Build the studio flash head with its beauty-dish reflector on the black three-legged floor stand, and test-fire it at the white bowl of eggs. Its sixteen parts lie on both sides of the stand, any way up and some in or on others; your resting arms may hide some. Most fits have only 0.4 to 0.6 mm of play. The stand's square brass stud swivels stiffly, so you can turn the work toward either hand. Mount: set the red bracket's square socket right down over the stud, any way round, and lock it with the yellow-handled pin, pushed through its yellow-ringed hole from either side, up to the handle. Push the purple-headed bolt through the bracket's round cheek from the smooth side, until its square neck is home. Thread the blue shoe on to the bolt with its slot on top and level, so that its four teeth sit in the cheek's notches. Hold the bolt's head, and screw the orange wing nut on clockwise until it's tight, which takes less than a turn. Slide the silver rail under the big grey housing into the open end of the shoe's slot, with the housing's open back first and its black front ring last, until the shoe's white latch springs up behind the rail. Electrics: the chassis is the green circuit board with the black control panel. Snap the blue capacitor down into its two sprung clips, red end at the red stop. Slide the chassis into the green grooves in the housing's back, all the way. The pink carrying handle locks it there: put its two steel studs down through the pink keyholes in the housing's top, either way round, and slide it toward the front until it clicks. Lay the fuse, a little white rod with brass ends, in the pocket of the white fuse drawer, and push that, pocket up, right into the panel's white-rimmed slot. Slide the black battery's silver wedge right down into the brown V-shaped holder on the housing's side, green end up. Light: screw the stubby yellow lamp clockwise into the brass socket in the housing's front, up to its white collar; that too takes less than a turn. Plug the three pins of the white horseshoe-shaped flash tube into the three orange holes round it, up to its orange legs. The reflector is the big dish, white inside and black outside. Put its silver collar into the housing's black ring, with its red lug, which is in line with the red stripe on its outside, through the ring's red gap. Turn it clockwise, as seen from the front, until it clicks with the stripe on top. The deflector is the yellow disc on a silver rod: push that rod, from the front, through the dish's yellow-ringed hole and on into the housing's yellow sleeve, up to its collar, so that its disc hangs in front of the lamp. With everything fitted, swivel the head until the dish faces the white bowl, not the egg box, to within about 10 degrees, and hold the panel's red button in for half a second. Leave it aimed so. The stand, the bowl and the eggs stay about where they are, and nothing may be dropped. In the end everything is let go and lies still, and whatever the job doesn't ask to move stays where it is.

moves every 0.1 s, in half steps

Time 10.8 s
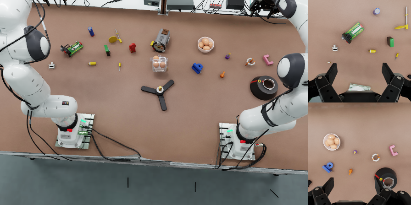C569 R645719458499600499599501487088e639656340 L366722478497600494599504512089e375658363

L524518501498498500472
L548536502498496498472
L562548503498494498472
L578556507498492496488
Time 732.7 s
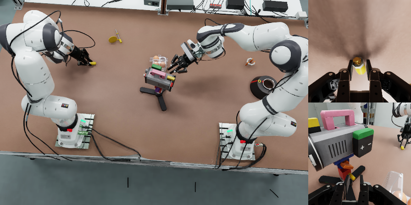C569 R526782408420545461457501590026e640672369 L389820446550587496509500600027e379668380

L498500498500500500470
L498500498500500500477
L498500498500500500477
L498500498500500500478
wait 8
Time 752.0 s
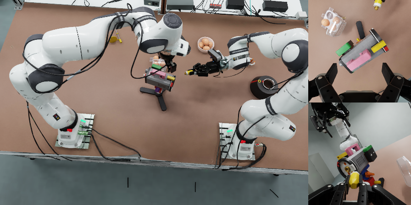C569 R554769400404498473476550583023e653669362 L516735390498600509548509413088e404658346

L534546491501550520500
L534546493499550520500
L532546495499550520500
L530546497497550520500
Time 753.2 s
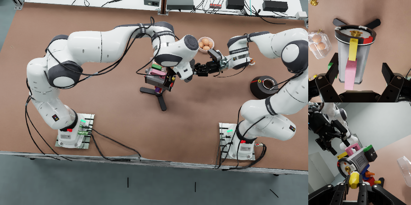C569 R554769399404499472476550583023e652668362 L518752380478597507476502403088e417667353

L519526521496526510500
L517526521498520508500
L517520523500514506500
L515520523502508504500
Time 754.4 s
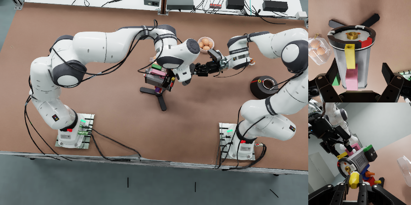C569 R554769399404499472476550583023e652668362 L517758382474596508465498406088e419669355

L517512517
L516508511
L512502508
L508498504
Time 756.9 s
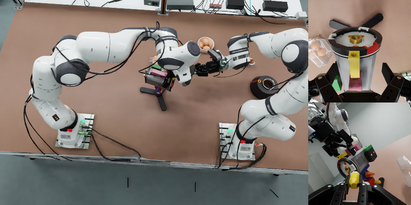C569 R554769400404499473476551583023e652668362 L518762383473596509465499406088e421670356

L502522508
L502520508
L504520508
L504518508
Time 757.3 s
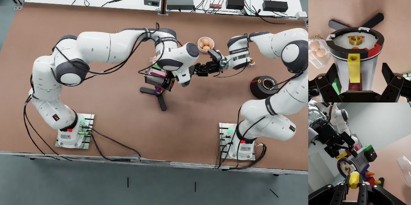C569 R554769400404499473476551583023e652668362 L517764383473596509465499406088e421670357

L504516508
L506512506
L506510506
L506508506
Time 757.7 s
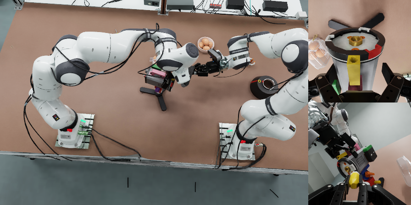C569 R554769400404499473476551583023e652668362 L517765383473596509465499406088e421670357

L506508506
L506506506
L504506506
L502502506
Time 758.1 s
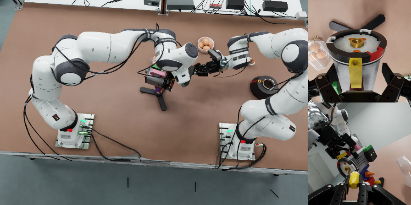C569 R554769400404499473476551583023e652668362 L518766384475596509465499406088e421670357

hold
hold
hold
L500498498498500500460
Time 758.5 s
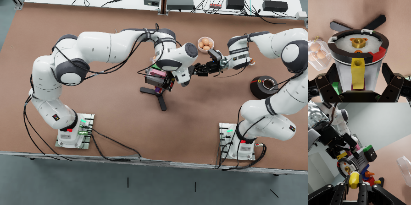C569 R554769400404499473476551583023e652668362 L518766384475596509465500406088e420670357

L500498498498500500460
L500498498498500500460
L498498498498500500460
L498498496498500502460
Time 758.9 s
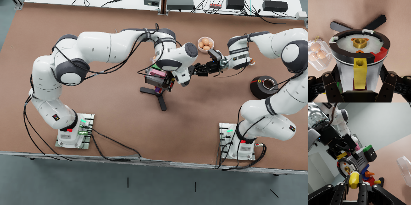C569 R554769400404499473476551583023e652668362 L518766385475596509465500406075e420670357

L500498496498500500460
L500498496
hold
hold
hold
hold
hold
hold
hold
hold
hold
L500498496
L498498496
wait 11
L506496504502492498490
L514494507502486496490
L523490513502478494490
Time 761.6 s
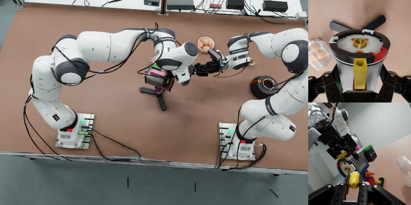C569 R554769400404499473476551583023e652668362 L518766385475597508467499406075e420671357

L531488519504474492490
L533488521504466492490
L535488525504458494490
L537488527502452494490
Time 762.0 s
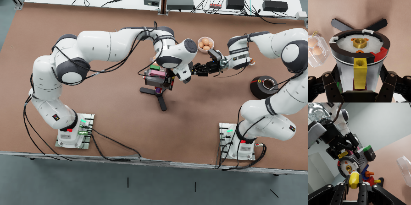C569 R554769400404499473476551583023e652668362 L518766386476597504481499402075e421671358

L537490529502450494490
L539490530502450494490
L539490530502450494490
L539490530504450494490
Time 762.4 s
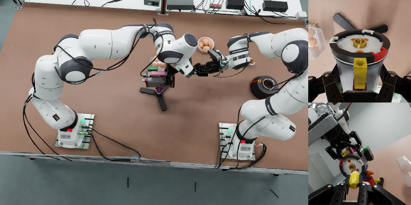C569 R554769400404499473476551583023e652668362 L519766387476597497504498400075e422673360

L539488532504448494490
L539488532504448496490
L537490535504448496490
L531500531504462498490
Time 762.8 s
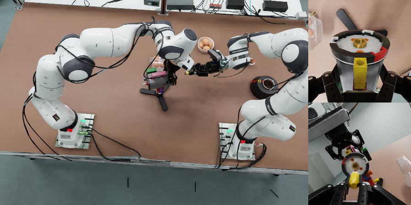C569 R554769400404499473476551583023e652668362 L519766389476597491526498403075e423674362

L527508525504476498490
L523516521504488500490
L521516521504490500490
L519522519504492500490
L517526517502492502490
L515532517502492502490
L513538515502494504490
L511542514502494504490
L511542514502494504490
L511542514502494504490
L511542514502494504490
L511542514502494504490
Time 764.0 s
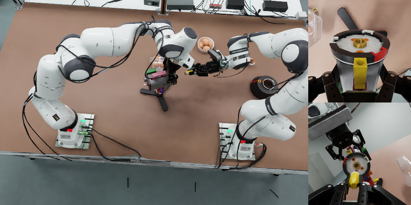C569 R554769400404499473476551583023e652668362 L519767389476597490530497405075e424675362

L511542514502494504490
L511542514502494504490
L511542514502496504490
L511542514
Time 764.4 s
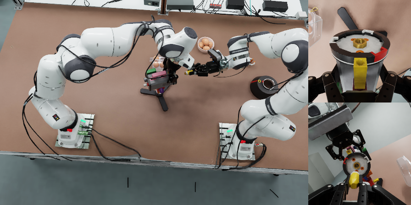C569 R554769400404499473476551583023e652668362 L519767389476596489531497405075e424675362

L511542514
R482500495500498500490 L511542514
R464500491 L511542514
R464500491500496500490 L511542514
R458502490 L511542514
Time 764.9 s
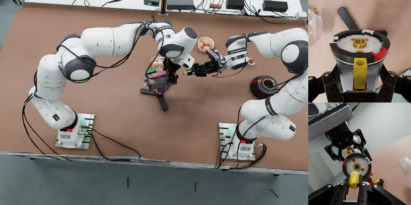C569 R551769399404500472476550583023e652668362 L519767389476596489531497405075e424675362

R458504490498496500490 L511542514
R462504494 L511542514
R464504493 L511542514
R468504495 L511542514
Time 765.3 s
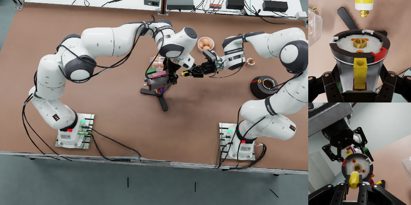C569 R546769397404500471475550583023e650668363 L519767389476596489531497405075e424676362

R470502497 L511542514
R474502499 L511542514
R474502499 L511542514
R474504497 L511542514
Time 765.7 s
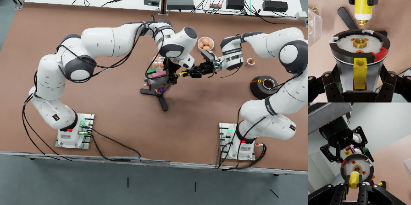C569 R544769396404500471475551582023e649669363 L519767389476596489531497405075e424676362

R472504497 L511542514
R476504497 L511542514
R482502499 L511542514
R486502501 L511542514
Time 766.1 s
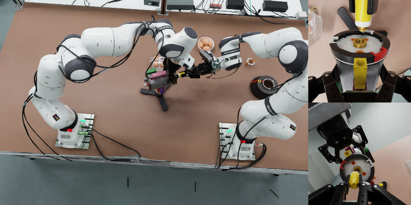C569 R542769396404500471475551582023e649669363 L519767389476596489531497405075e424676362

R490502502 L511542514
R490502502 L511542514
R490502502 L511542514
R490504502 L511542514
R492504504 L511542514
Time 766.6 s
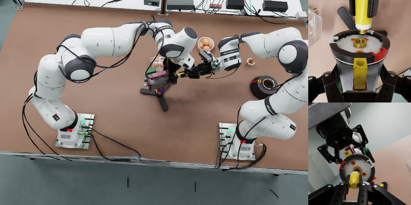C569 R541769395404500471475551582023e648669364 L519767389476596489531497405075e424676362

R496502506 L511542514
R500500508 L511542514
R502500510 L511542514
R502498506 L511542514
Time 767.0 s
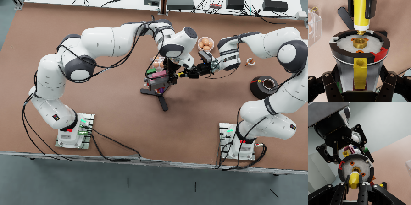C569 R540769396404499471475551582023e648669365 L519767389476596489531497405075e424676362

L511542514
L511542514
L511542514
L511542514
L511542514
L511542514
L511542514
L511542514
L511542514
L511542514
L511542514
R498500498498500502490 L511542514
R494500498496502504490 L511542514
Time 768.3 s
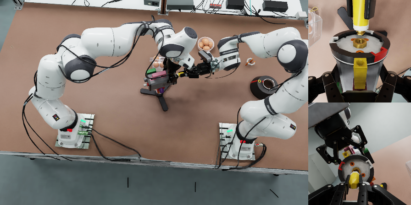C569 R540769396404499471474551582023e648670365 L519767389476596489531497405075e424676362

R490500496 L511542514
R486502497 L511542514
R484502497 L511542514
R482502497 L511542514
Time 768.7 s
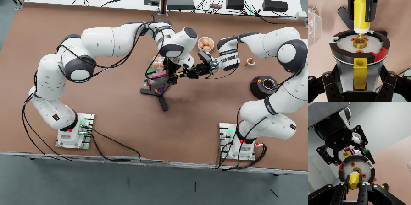C569 R539769395404497471473552581023e648670365 L519767389476596489531497405075e424676362

R480502497 L511542514
R478502497 L511542514
R478504497 L511542514
R478504497 L511542514
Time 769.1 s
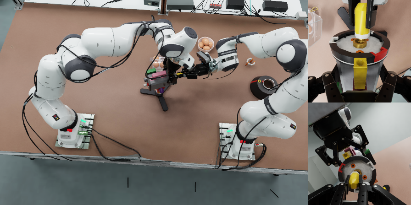C569 R537768394405497470473552581023e647670366 L519767389476596489531497405075e424676362

R482506499 L511542514
R484506501 L511542514
R484506501 L511542514
R484506501 L511542514
R484506501 L511542514
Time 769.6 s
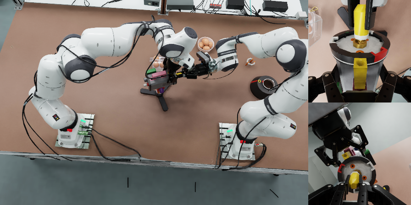C569 R537768395404496471474552581023e647670366 L519766389476596489531497405075e424676362

R486506499 L511542514
R488504496 L511542514
R488502496 L511542514
R490500498 L511542514
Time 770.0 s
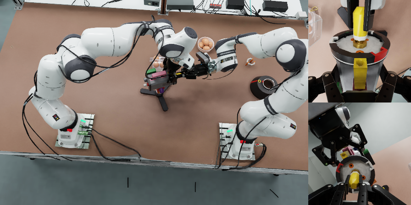C569 R536769395404497472474552582023e647671366 L519766389476596489531497405075e424676362

R492500498 L511542514
R492500498 L511542514
R488500498 L511542514
R484500499 L511542514
R486506497502500498490 L511542514
R486512493502500496490 L511542514
R485510483502498496490 L511542514
R487508471500494498490 L511542514
R485496477500496500490 L511542514
R481484483498496504490 L511542514
R482482497500500504490 L511542514
R481480513500502504490 L513542513
R483492517500504500490 L513542513
R485502519502506498490 L513542513
R488510508502502496490 L513542513
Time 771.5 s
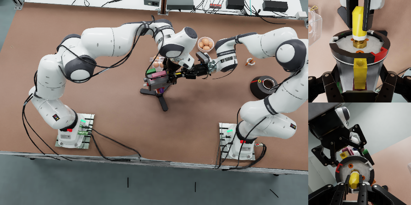C569 R536769395404497472475552582023e647671366 L519766389475596489532497405075e424676362

R488514498 L513542513
R490518492502500494490 L513542513
R490520488502498492490 L513542513
R489510486500498496490 L513542513
R487502485500496498490 L513542513
R486500489 L513542513
R486498493500498498490 L513542513
R486498493 L513542513
R486498493 L513542513
R486498493 L513542513
R486498493 L513542513
R486498493 L513542513
R486498493 L513542513
R486498493 L513542513
R486498493 L513542513
R486498493455496486490 L513542513
R486498493411496474490 L513542513
R486498493374494463490 L513542513
